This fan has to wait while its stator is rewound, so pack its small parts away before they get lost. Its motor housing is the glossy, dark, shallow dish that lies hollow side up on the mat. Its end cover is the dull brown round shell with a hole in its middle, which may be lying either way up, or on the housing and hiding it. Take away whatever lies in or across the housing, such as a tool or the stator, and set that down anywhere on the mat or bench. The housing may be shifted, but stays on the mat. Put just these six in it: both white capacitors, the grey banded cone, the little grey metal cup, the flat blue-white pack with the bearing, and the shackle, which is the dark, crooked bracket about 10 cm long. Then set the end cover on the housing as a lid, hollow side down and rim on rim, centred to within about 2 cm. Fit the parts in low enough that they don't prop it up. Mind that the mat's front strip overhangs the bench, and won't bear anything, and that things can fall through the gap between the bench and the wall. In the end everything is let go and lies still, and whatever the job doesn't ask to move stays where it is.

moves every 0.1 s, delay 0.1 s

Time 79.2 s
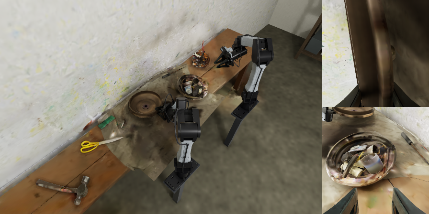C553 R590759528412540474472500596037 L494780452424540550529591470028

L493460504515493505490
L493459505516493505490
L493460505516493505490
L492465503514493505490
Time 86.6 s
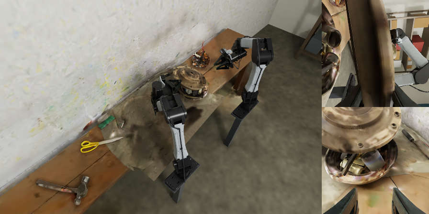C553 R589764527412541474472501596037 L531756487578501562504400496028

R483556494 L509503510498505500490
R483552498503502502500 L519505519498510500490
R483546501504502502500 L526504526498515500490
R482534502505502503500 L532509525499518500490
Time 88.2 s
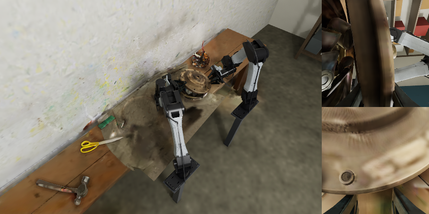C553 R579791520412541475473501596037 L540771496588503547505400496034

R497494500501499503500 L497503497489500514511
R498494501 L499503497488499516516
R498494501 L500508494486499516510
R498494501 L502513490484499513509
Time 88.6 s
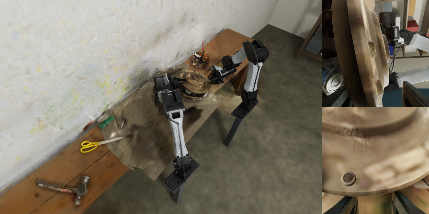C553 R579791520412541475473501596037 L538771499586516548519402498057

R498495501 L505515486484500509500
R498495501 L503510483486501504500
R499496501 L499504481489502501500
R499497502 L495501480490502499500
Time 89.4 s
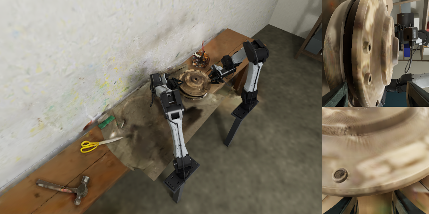C553 R578790520412539474472500596037 L531774496582530549533406503064

L485494471489503494500
R503499503 L491481472489504493500
R506499505 L495470473489504493500
R514497509500501499500 L502469475488504492500
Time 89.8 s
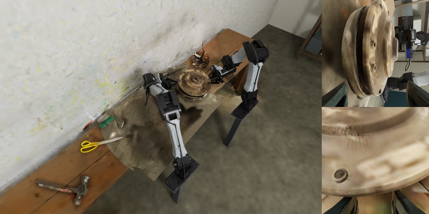C553 R578790520412539474472499596037 L523771494580532550536407502064

R521496511 L506471475488504491500
R522483510497501498500 L509481476488503491500
R520473503495500497500 L510490478488503491500
R517463497494499497500 L510494480488502491500
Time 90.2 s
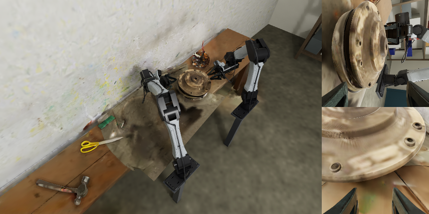C553 R583784527411539478474494596037 L521764492581533549537407502064

R517454495494499497500 L510495482488502491500
R517450496494499497500 L510495484489502491500
R518451496493499496500 L509494484490502491500
R515465493492499496500 L508495486491501492500
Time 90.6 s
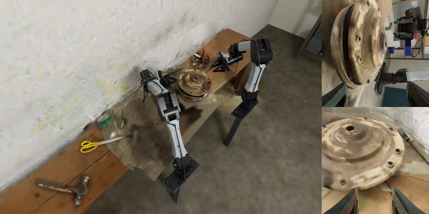C553 R586767530410539478473492596037 L521763491582533548535406504064

R513477490491499495500 L507496488491501494500
R510493488491499495500 L505498490492500495500
R508501490493499495500 L504501492492500496500
R508505493495500495500 L503503494494500497500
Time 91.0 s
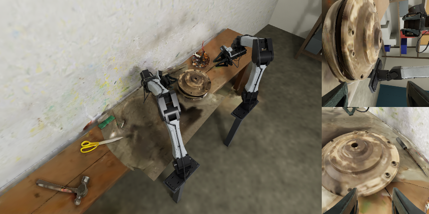C553 R588758529410537476473496596037 L523761489584530546531405507064

R507506495496500495500 L502504496495500498500
R507507496497500495500 L501503498497500499500
R507507497497500495500 L500503499
R506507497497500496500 L500502500
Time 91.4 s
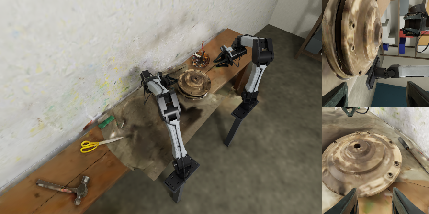C553 R588758529411538476473497596037 L523762487584531544529405511064

R504506497498499497500 L500502501
R502504498 L500502501
R501503499 L500502501
R500502500 L500502501
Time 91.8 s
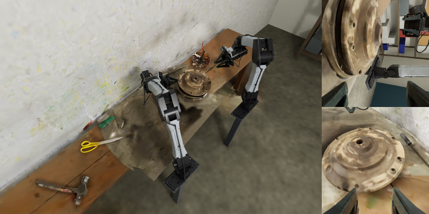C553 R590759528412541475472499596037 L523762487584531544529405511064

R500502501 L500502501
R499502501 L500502501
R499502501 L499502501
R499502501
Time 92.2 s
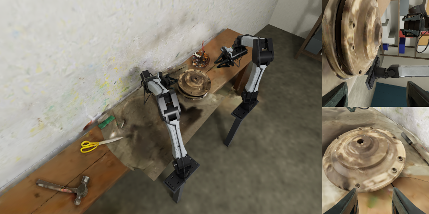C553 R590759528412541474472500596037 L523762488584531544529405511064

hold
hold
hold
hold
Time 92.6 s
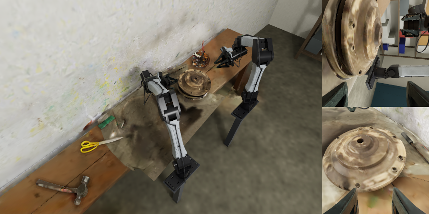C553 R590759528412541474472500596037 L523762488584531544529405510064

hold
L500502500500501502500
L501502500501502504500
L502502499504507511500
L504507497505512517500
R499500501501499498500 L507514494507519528493
R498500501503498495500 L511520488507524535493
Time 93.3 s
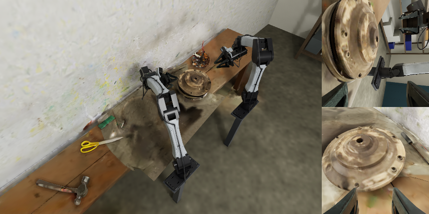C553 R590759528412541474472500596037 L522757490583536543540409499062

R495502503507493487500 L515524483507528541491
R492503504512489479500 L516525479506530544495
R488504506518484470500 L512527478506531546493
R489508507521482464500 L507529479507531547495
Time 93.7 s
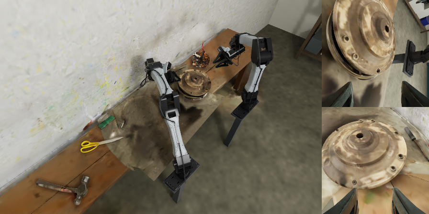C553 R587760529420552471464496593037 L526757490572561532569433472052

R491513509523481459500 L503532481507531548492
R494518512524482457500 L500532484508530549495
R499529512521484458500 L498528486510528545494
R503536512520486459500 L495521493515526542500
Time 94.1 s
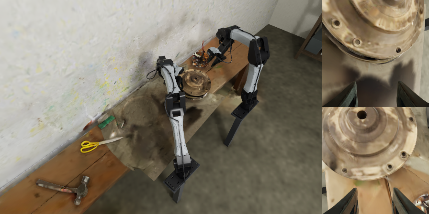C553 R579761531450582472441491580037 L530767485549586517577467445043

R508542511515492470500 L490524500514518530500
R510543511511497480500 L488532507511510520500
R509543511508500489500 L488539510508504512500
R507543510506501494500 L490542508506502508500
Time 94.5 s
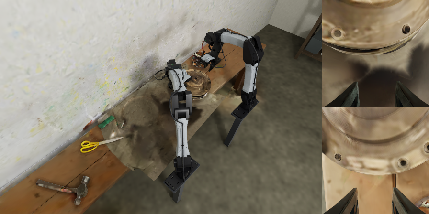C553 R579773531477595478430500572037 L531777482530594517569491429041

R499531506505501497500 L497528511505501505500
R493518503504501499500 L503513516506501504500
R489507500504501500500 L507504518505500504500
R488504495 L509505515502500503500
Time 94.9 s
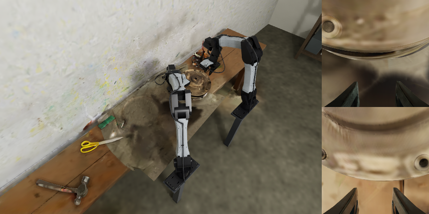C553 R579782531480596480431501572037 L530785484527594521569496428041

R490503491 L508507510
R491502491 L505510504498499502500
R489501489500500500500 L501512499497498502500
R487499487 L500511498497498502500
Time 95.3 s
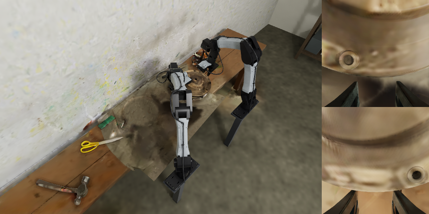C553 R577783530481596481431501573037 L532784488526593524568500427041

R485498486 L500511498497498502500
R483497485499500504500 L500511498497498502500
R485497488499500504500 L501511498497499502500
R487496490499500505500 L501509498497499501500
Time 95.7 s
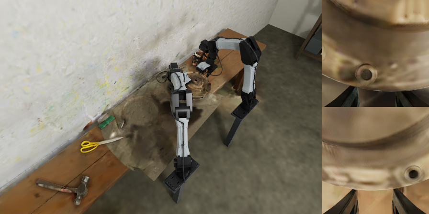C553 R576784528484597481431502572037 L532785488525594524569500427041

R487496491499500505500 L502506498
R487496491499499505500 L501502499
R487496491499499505500
R487496491499499506500 L502499499
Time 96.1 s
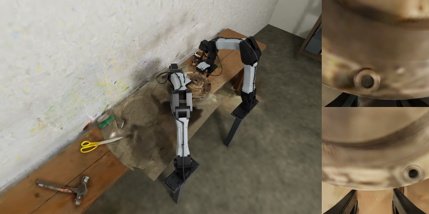C553 R576784528484597482432502573037 L532787487524595522570499428041

R491494494499499505500
R496492498499500505500 L502499500
R502485504499500504500 L498497496
R508478510500500503500 L494495492
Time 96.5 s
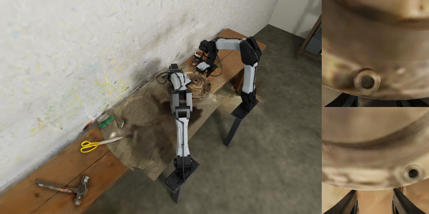C553 R576784528484597483432501573037 L531787487524595522570499428041

R509459511500500503500 L485486484
R511442512 L477474478
R514437510 L471455476504501500500
R518439505 L467441474505501500500
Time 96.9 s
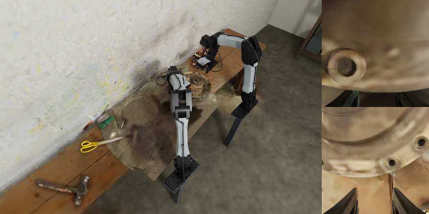C553 R573771531477596483432497573037 L528787482524595518570496429041

R521455500500499496500 L474445477505502500500
R521468498499499495500 L483458479502503499500
R520483498499499495500 L492474485501503499500
R517490500500499495500 L496482490
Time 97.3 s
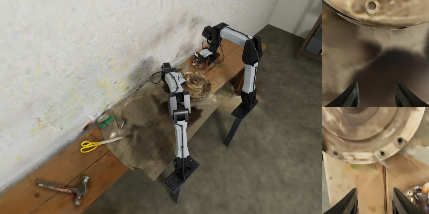C553 R575761531477596482432497573037 L522777478523595521570498429040

R515494503501499496500 L496483494502502499500
R513494505502499497500 L496483496503501499500
R512494507503499497500 L496482497503501499500
R511494508503500498500 L496483498504501499500
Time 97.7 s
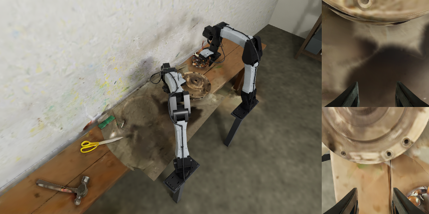C553 R576760530479596480431500573037 L521776476524595519569497428040

R510495507503500498500 L497485499504501500500
R508498504502499497500 L499490500
R505499502502499498500 L500498501
R502499501 L501503501
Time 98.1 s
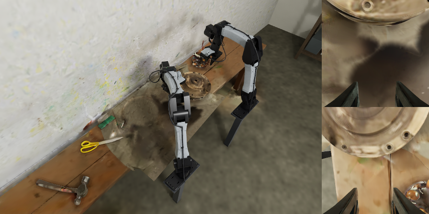C553 R578759531480596481431500573037 L521771476524594522569500427040

L500504501
L500504501
L500504501
L500504501
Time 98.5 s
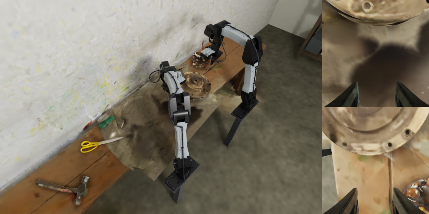C553 R579758532481597482431500572037 L521771476524594523569500427040

L500504500
L500505500
L500505500
L500505500
L500505500
L500505500
L500504500
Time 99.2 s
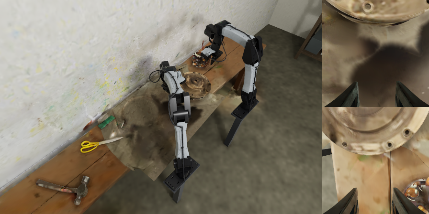C553 R579758532481597483431499572037 L521771476524594523569500427040

L500503500
hold
hold
hold
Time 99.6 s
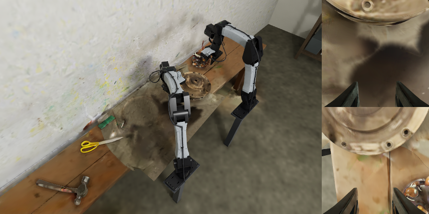C553 R579758532481597483431499572037 L521772476525594522569499427040

hold
hold
hold
hold
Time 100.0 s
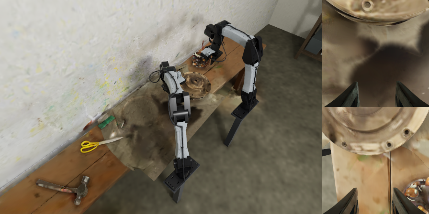C553 R579758532481597483431499572037 L521772476525594522569499427040

hold
hold
hold
hold
